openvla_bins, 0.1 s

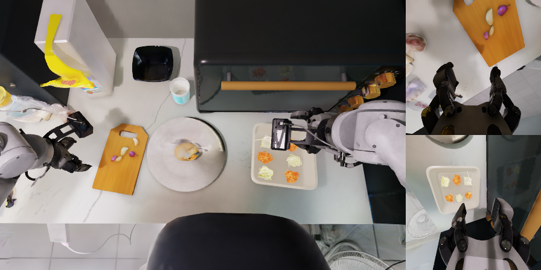R 244 -13 678, -24 -4 97, 6 -100 -3, 60. L -369 66 781, 15 15 98, 70 68 -21, 76. Camera 877, 0 -29 -96

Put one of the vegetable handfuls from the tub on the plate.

127 128 135 132 131 113 125 128 128 128 128 128 128 164
